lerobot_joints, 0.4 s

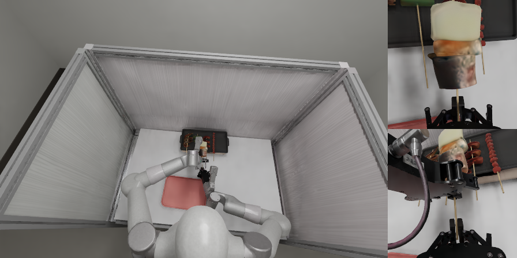R joints 34 36 -82 -116 73 -8 -63, 421 -8 128, 84 26 -48, 12 -95 -29, 4. L joints -65 23 76 -88 -140 25 69, 476 -5 142, 28 -25 -92, -1 -97 26, 3. Camera 77 45 1312, 48 2 -88, 8 -100 2
{"right_j1.pos": 33.8, "right_j2.pos": 35.5, "right_j3.pos": -81.5, "right_j4.pos": -115.6, "right_j5.pos": 72.7, "right_j6.pos": -8.0, "right_j7.pos": -62.7, "right_grip.pos": 5, "left_j1.pos": -65.1, "left_j2.pos": 22.6, "left_j3.pos": 76.1, "left_j4.pos": -88.4, "left_j5.pos": -140.4, "left_j6.pos": 24.9, "left_j7.pos": 69.3, "left_grip.pos": 4}

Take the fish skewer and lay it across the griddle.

{"right_j1.pos": 33.8, "right_j2.pos": 35.5, "right_j3.pos": -81.5, "right_j4.pos": -115.6, "right_j5.pos": 72.7, "right_j6.pos": -8.0, "right_j7.pos": -62.7, "right_grip.pos": 0, "left_j1.pos": -65.1, "left_j2.pos": 22.6, "left_j3.pos": 76.1, "left_j4.pos": -88.4, "left_j5.pos": -140.4, "left_j6.pos": 24.9, "left_j7.pos": 69.3, "left_grip.pos": 29}
